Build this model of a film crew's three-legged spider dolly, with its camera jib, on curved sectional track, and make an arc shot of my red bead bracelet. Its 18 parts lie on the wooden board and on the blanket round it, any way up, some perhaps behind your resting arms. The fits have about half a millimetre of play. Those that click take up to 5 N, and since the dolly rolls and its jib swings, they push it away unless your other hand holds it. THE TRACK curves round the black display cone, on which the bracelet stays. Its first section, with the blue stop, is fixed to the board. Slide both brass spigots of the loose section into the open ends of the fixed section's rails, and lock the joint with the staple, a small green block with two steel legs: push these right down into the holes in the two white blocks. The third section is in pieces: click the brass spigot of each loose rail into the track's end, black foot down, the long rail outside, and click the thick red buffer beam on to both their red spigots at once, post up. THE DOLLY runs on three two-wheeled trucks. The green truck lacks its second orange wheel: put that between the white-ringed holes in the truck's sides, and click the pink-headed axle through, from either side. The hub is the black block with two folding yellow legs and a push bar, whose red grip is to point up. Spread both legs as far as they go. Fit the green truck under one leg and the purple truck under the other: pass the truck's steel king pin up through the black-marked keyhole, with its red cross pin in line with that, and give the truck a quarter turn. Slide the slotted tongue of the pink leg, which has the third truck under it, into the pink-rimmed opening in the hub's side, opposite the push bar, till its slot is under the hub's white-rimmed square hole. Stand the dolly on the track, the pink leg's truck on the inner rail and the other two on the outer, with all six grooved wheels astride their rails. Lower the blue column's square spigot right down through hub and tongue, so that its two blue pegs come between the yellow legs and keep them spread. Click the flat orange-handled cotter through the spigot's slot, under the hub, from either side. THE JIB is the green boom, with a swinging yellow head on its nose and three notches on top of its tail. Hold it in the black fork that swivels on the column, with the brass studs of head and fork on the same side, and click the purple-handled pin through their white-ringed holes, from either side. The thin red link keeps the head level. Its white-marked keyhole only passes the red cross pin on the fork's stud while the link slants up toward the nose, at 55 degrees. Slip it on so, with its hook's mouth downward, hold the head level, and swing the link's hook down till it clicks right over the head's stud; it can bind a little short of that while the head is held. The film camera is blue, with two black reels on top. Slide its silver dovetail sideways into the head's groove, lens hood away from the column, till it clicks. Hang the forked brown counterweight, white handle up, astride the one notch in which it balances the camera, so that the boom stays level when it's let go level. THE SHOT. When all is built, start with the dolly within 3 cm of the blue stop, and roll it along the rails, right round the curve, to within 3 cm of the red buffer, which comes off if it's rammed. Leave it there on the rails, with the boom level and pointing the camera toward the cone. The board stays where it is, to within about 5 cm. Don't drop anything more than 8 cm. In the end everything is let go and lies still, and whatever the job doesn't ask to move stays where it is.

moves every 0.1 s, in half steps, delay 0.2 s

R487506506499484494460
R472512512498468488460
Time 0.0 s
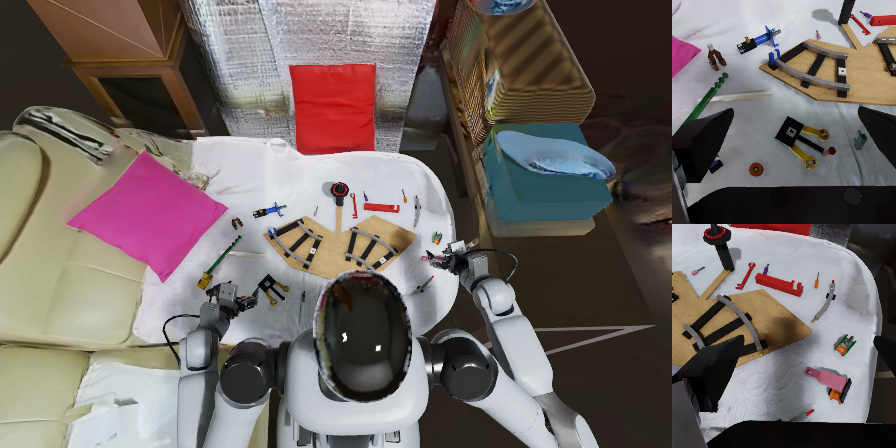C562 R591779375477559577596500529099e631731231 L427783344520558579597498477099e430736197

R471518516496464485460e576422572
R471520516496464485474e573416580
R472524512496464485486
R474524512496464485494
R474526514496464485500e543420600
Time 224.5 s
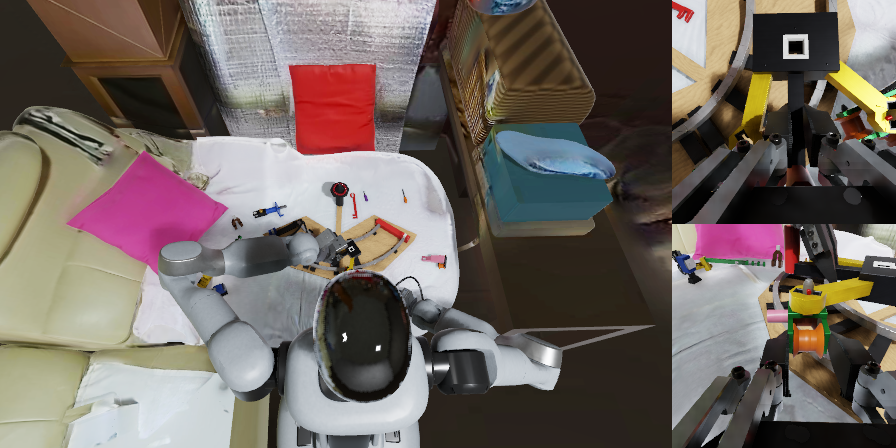C562 R519818361425527560562498578030e633744271 L509815379543586526551500414012e400714330

R507498497500514502490
hold
hold
hold
hold
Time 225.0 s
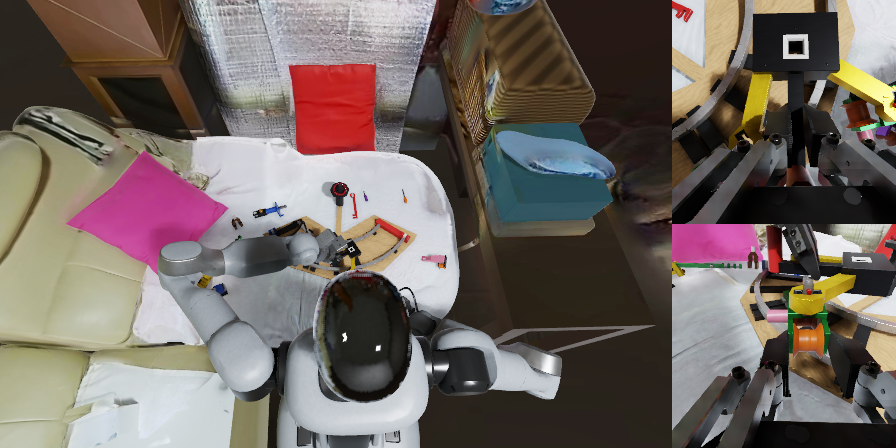C562 R520818361432527568571499571030e632745267 L509815379543587526551500414012e400714330

R502502500
R502508500
R502508500500500500514
R502508500500500498511
R504506499500500498509
R505510497 L502496500
R505510497 L502496502
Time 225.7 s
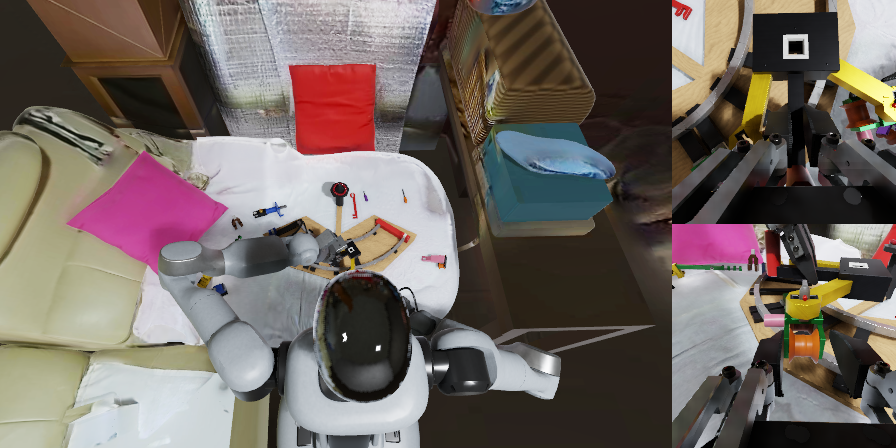C562 R520817361432525569570498571039e632745267 L508815378543587525551500414012e400714330

R505512497
R505512497
R515508484
R524504475
R522506475
R517504480
R515504482
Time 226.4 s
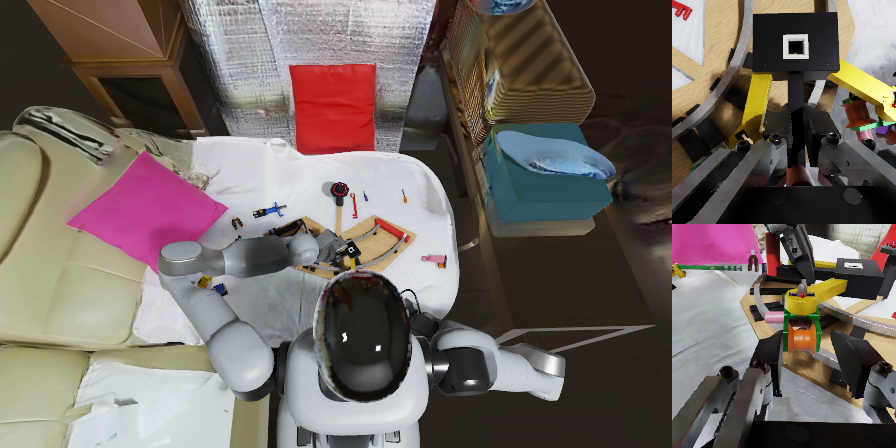C562 R523816359432525569571498571039e634743266 L508815379543587525551500414012e400714330

R515506482
R515506484
R515506484
R514506486
R512506486
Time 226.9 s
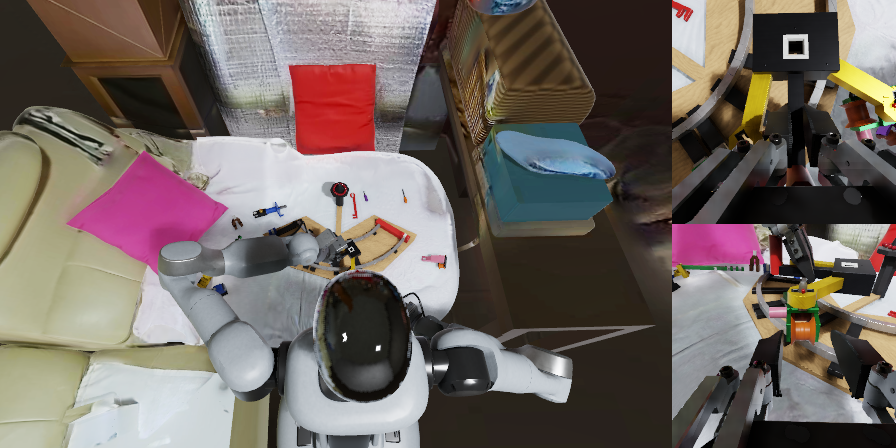C562 R526815356432525569571498571039e636740265 L508815379543587526551500414012e400714330

R510508489
R505510493
R503510494
R503510494
R503510494
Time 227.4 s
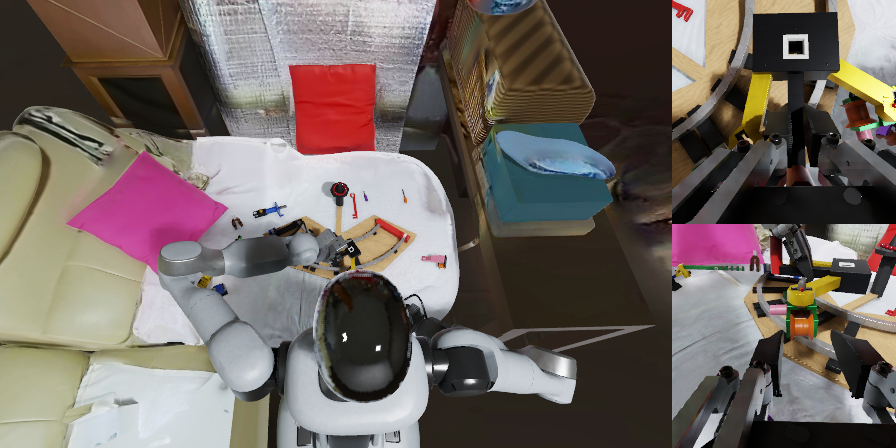C562 R527815355432525569571498571039e637738265 L508815379543587526551500414012e400714330

R505510495
R503510496
R503508496
R503506496
R503506496
R503508496
R502506498
R502506498
R503506496
R503506496
R502506498
R502506498
R502506498
R503506496
R503506496
R502506498
R500506498
R500506498
R500506498
R502504498
R529502509492496489500
R556498519485492477500
R549486526491492482500
R543484525493492483500
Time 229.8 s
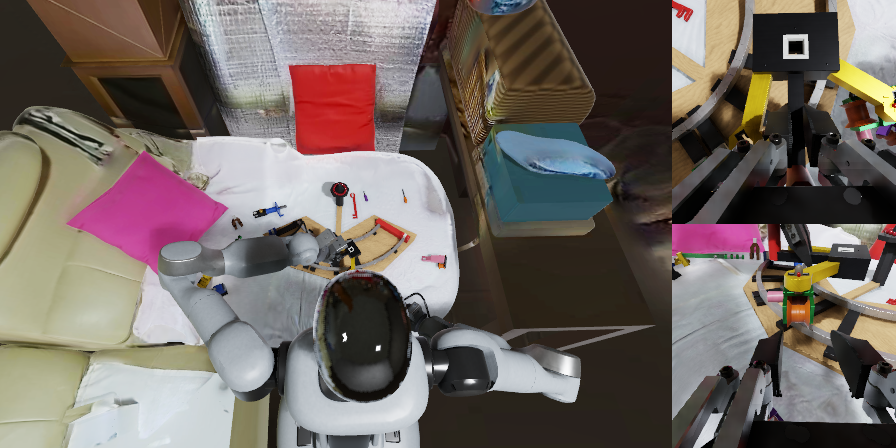C562 R534816357433537564568496573039e640732267 L508815379543587526551500414012e400714330

R555494523487490478500
R549488526491492482500
R549490526491492482500
R555502521485490477500
R550496528491494480500
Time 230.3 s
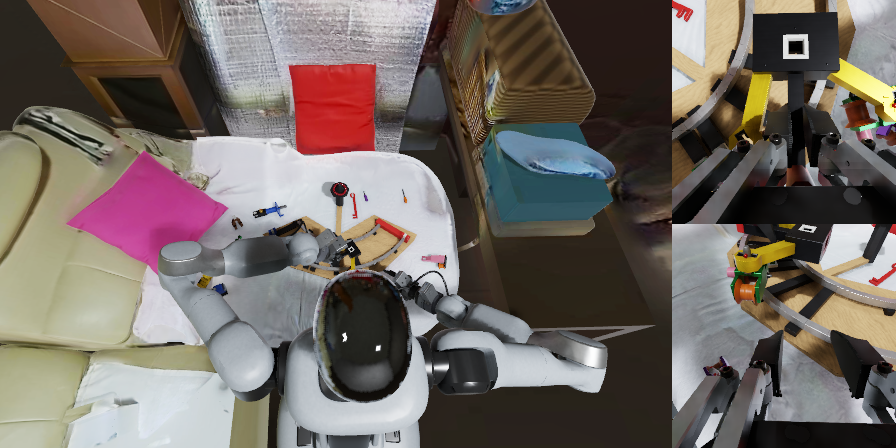C562 R547816361436555554561493579039e646720271 L508815379543587526551500414012e400714330

R548496528493494481500
R555504523487490478500
R551500526491492482500
R554502531491494480500
R563510526486492476500
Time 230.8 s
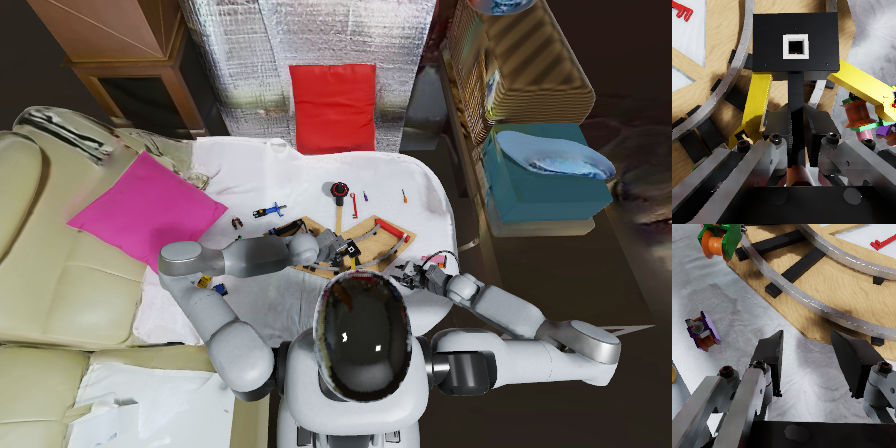C562 R559816366444571543553491584039e648714274 L508815379543587526551500414012e400714330

R554500531491494482500
R554502531493494483500e495514509
R563514524488492476500e491522517
R552508528491496482500
R550506530491494482500
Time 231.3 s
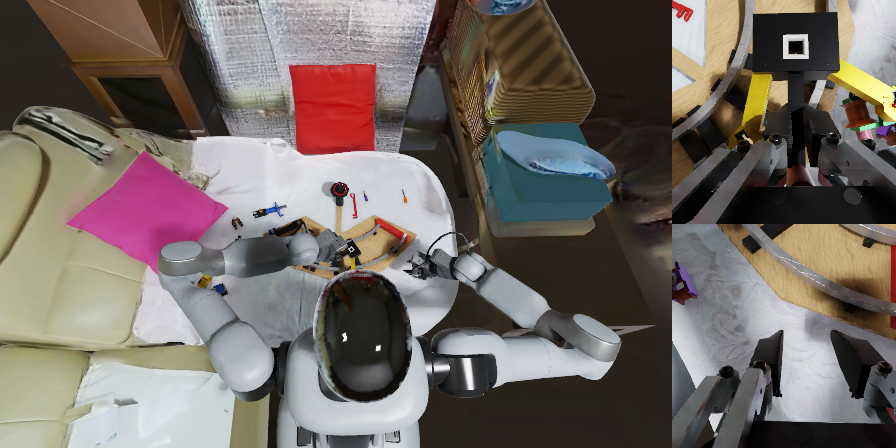C562 R574819372456584531545491589039e647716279 L508815379543587526551500414012e400714330

R563514526485492477500
R551510526491494482500
R553512526491494482500
R561520522485492477500
R553514524489496480500
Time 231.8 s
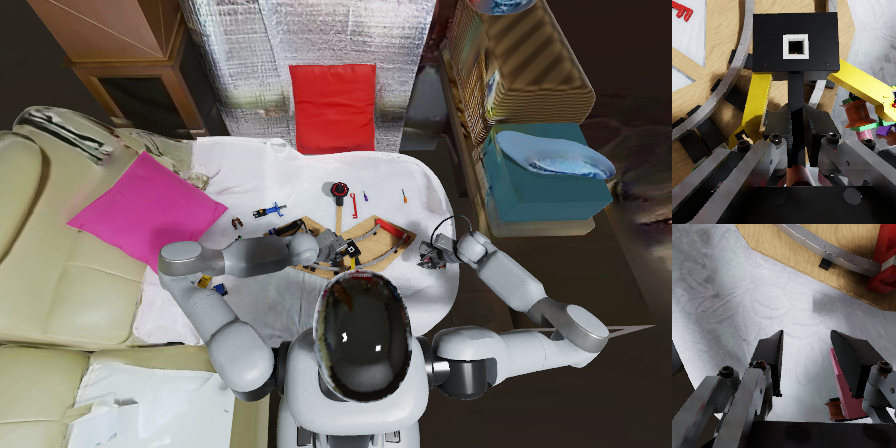C562 R587821377470594519536493593039e644720287 L508815379543587526551500414012e400714330

R551516524489496482500
R554522520487492480500
R553520522489494482500
R530512513493498491500
R525512508495498491500
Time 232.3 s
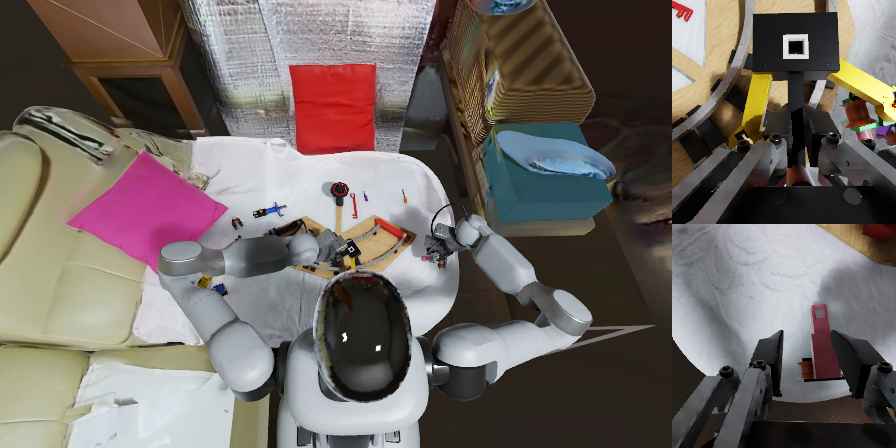C562 R599825383485599508530496595039e641723296 L508815379543587526551500414012e400714330

R525514506493496491500
R523514508493498491500
R523510508495498491500
R517508505495498493500
R516508504497498495500
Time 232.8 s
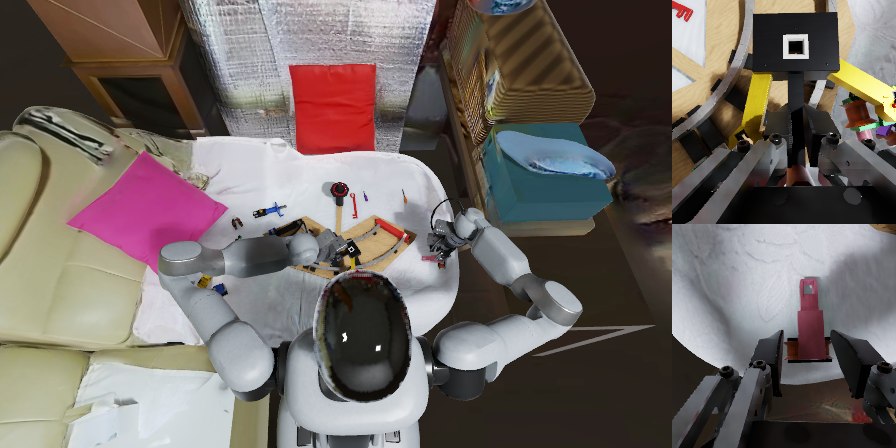C562 R604828385492600504527498596039e638724301 L508815379543587526551500414012e400714330

R516508504497498495500
R516508502495500495500
R514506504497500495500
R510504504
R504504499
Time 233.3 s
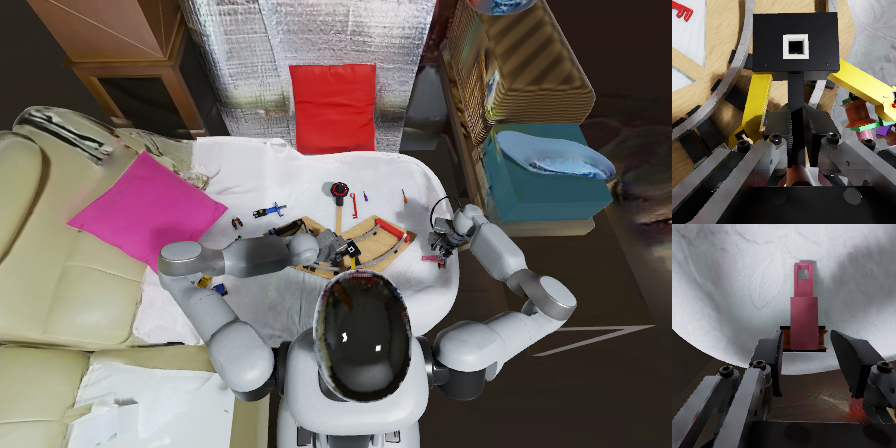C562 R608829386496600502526499597039e637725304 L508815379543587526551500414012e400714330

hold
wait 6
R502520498
R502534498498498502500
R505540495
R507526497
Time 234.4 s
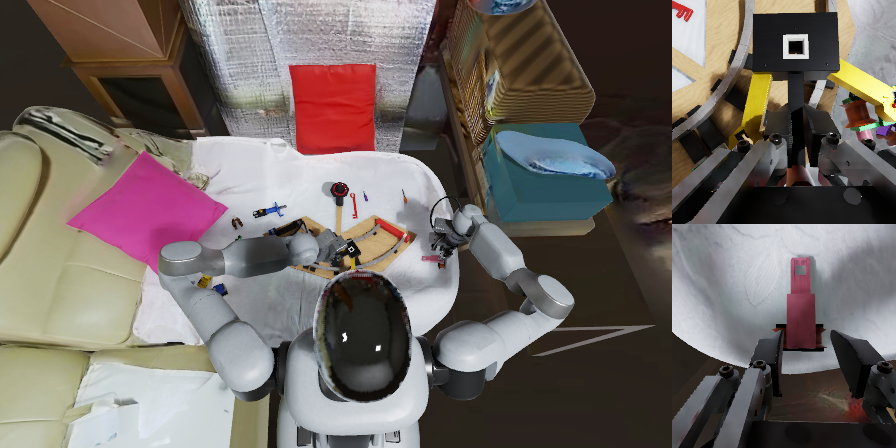C562 R608834386496600500525501597039e635726305 L508815379543587526551500414012e400714330

R504522499
R500520500
R498518500
R500516500
R500516500
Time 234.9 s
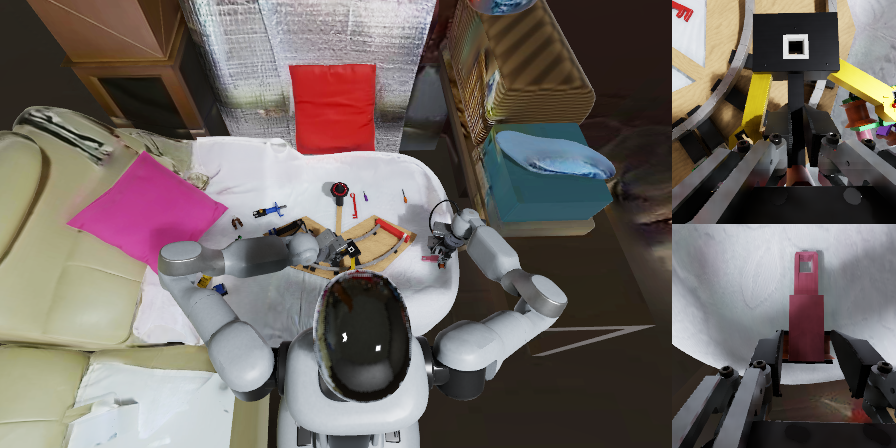C562 R609838386496600500525501597039e634728306 L508815379543587526551500414012e400714330

R502516498
R502514500
R500508500500500500460
R500504500500500500460
R500502500500500500471
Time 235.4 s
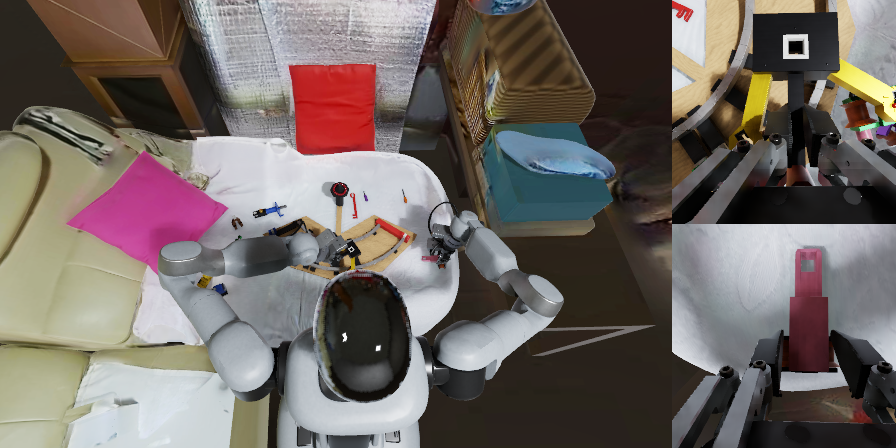C562 R609841386496600500525501597028e633730306 L508815379543587526551500414012e400714330

R500500500500502500473
R500500500500502500473
R500500500500500500473
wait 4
R500478500
R500456500
R501440506
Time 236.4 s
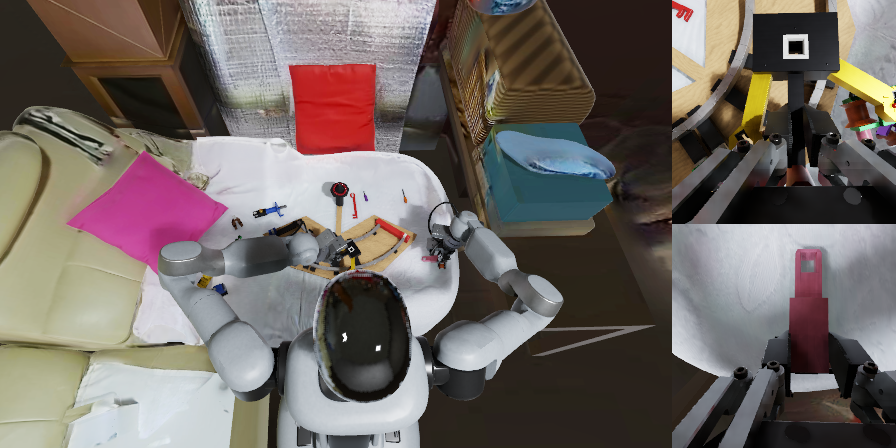C562 R609840385496600499525502597028e634728306 L508815379543587526551500414012e400714330

R497438508
R497462508
R497484506
R498496502
R498496500
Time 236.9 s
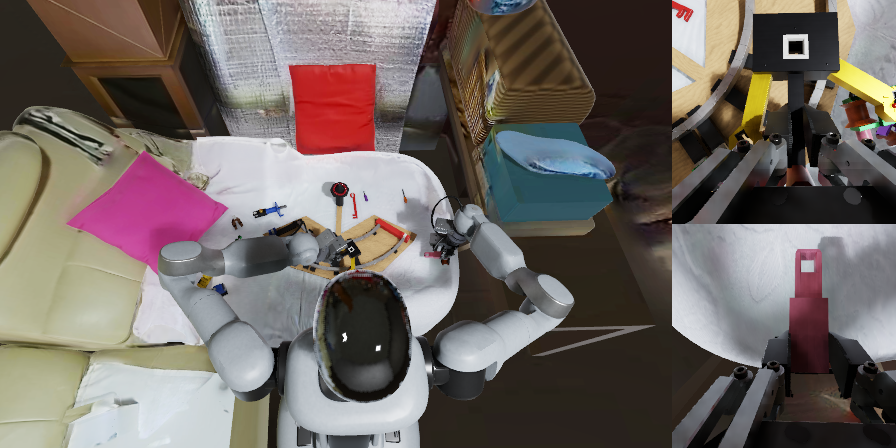C562 R609831386496600500525501597028e636725304 L508815379543587526551500414012e399713329

R498498500
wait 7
R475486494501498504490 L490498486500510500490
R448472486502496510490 L480496475500520500490
R434468482502494512490 L472494471500524502490e484448500
R434470482500492510490 L476496472500524500490e489444504
R432472481500492510490 L474498472502524500490
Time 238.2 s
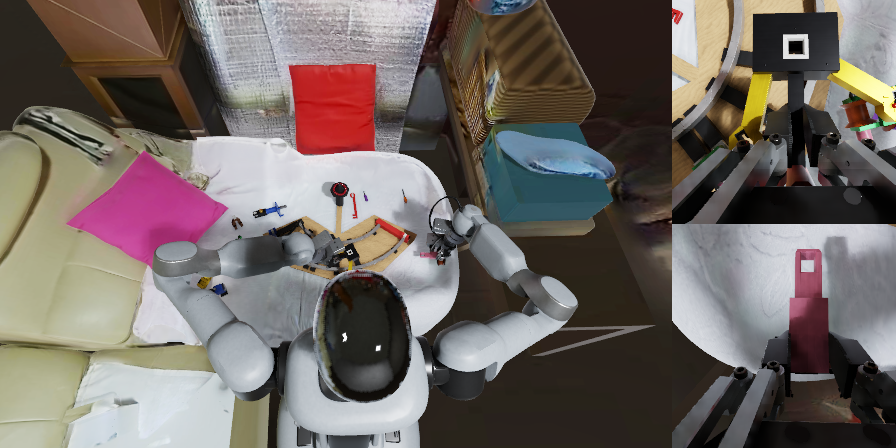C562 R601826383490600500523502597028e637724303 L505814374546587520541499409012e397710328

R432472481502492512490 L470504471500522502490
R434476480502492512490 L472506469498522502490
R434480480502494510490 L476506472500524500490
R432482479502494510490 L472510473500522500490e494474497
R430484479502492512490 L470514473500522502490e496478497
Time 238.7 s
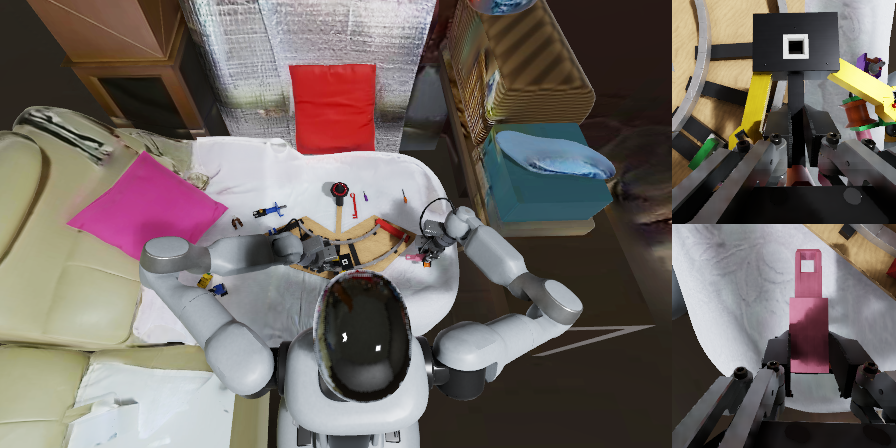C562 R584820378480598501517503598028e639723301 L500814367550586510519500402012e394701327

R430484479500492512490 L469516475500524502490
R432484481500492512490 L471516475500522502490
R428486481502492512490 L481510489500512502490
R428488479502492512490 L492504499
R427490477502492512490
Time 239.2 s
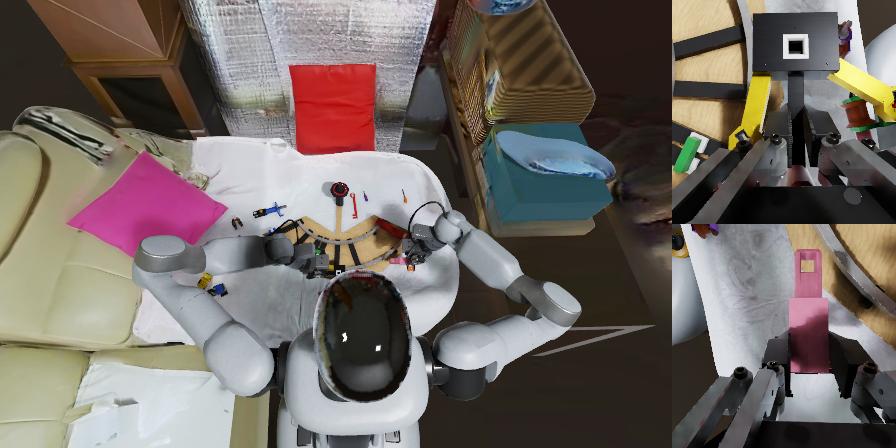C562 R566816372469595500510504599028e638726300 L494817360550587500501499400012e393697326

R428492481502494512490
R426492478500494512490
R428494479500492512490
R428498479502492512490
R432502479502494512490
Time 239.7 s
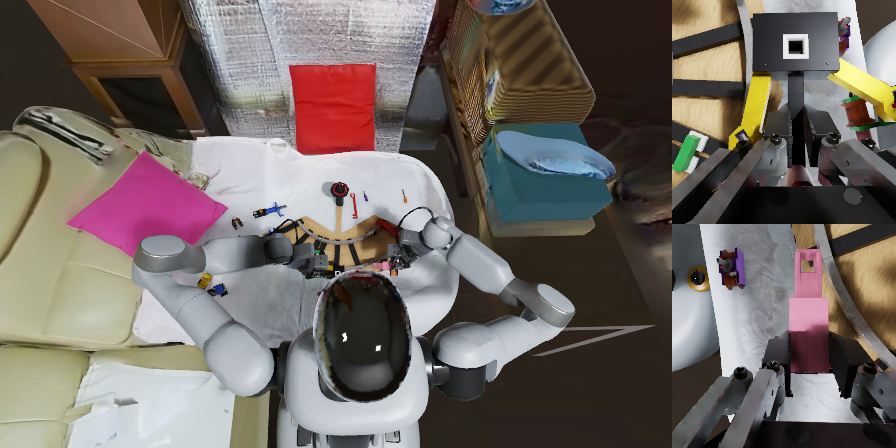C562 R550814367460592498505504600028e636729300 L494817361550587500501499400012e393697326

R440502481500494510490
R453500487501494508490
R463500492501496506490
R469502493
R471502493501498504490
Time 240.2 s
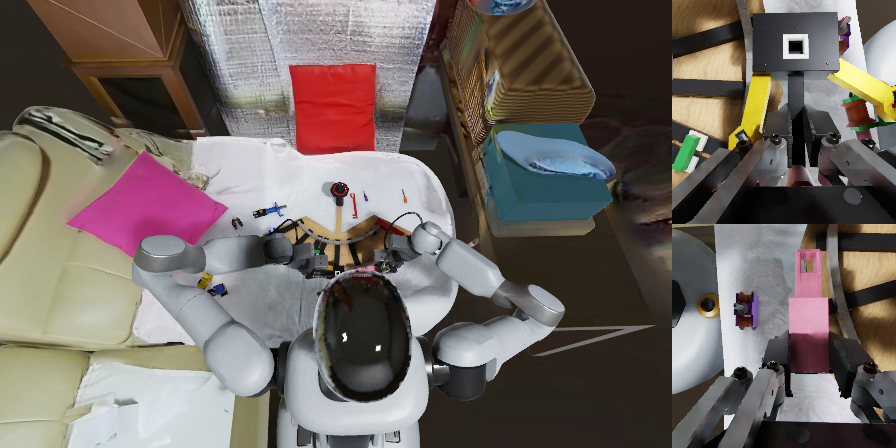C562 R537815364453588498500503600028e633733301 L493817361550587500501499400012e393697326

R477502492
R483504493
R483502495
R483502495500498502490
R484502496
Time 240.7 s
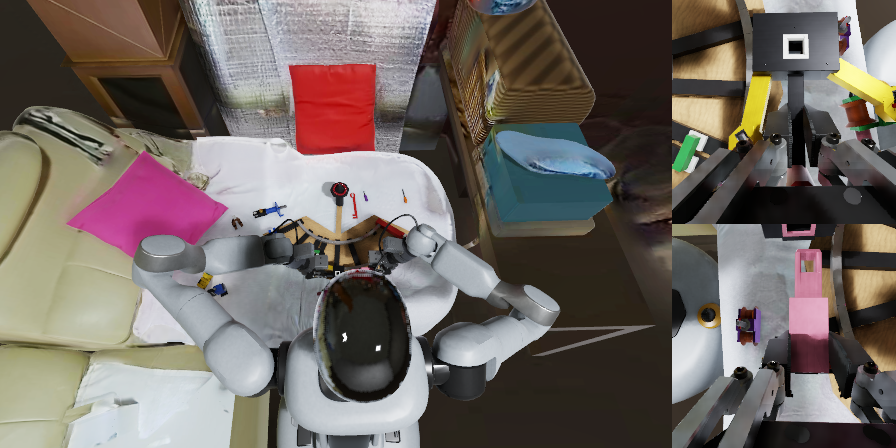C562 R532815363451587498500502600028e631735302 L493817361550587500501499400012e393697326

R486502498
R490504498
R494504499
hold
hold
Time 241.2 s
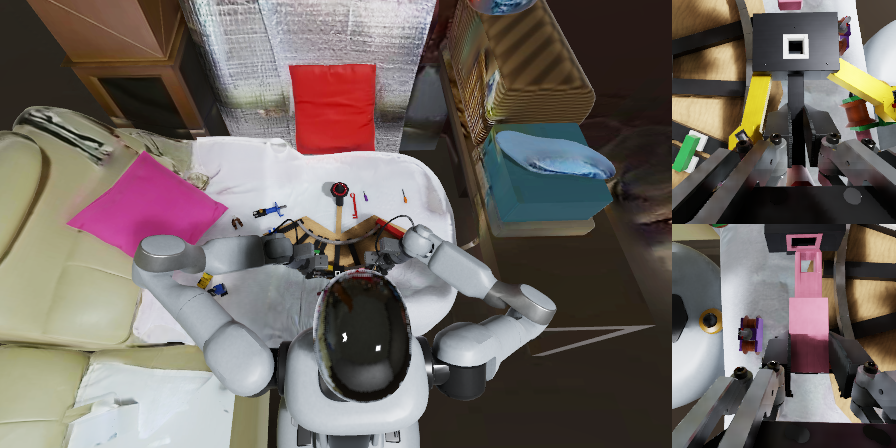C562 R529815362451587497499503600028e630736302 L493817361550587500501499400012e393697326

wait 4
R498504498504500501490
R497508495506500499490
R493504493
R488500496
R492498499
R496498499
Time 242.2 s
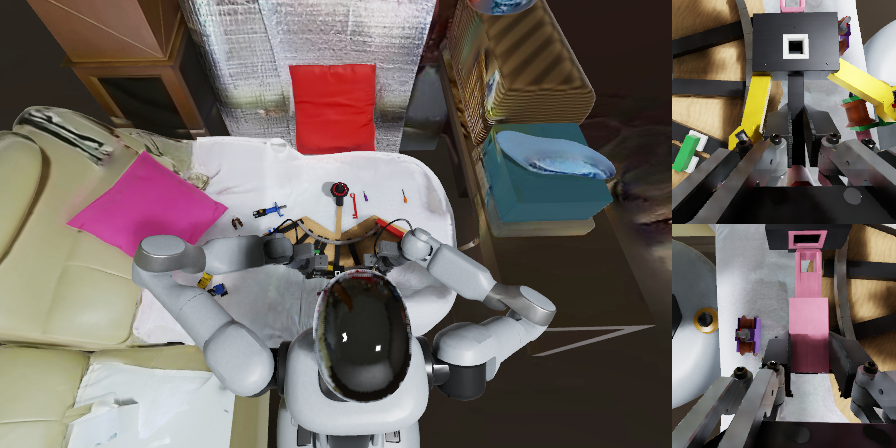C562 R528817362451587500499500600028e630737302 L493817361550587500501499400012e393697326

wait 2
R498496500
R498496500
R494496499
R490498500
R486498500
R484498500
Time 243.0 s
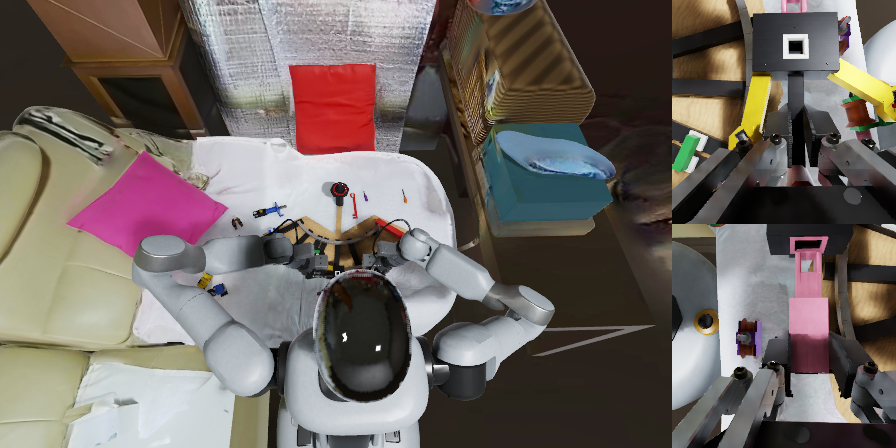C562 R527816361451587499499500600028e630737302 L493817361550587500501499400012e393697326

R482496499
R480496499
R476494498 L504496499
R500500500500500500490 L507496497
R500500500 L510494498
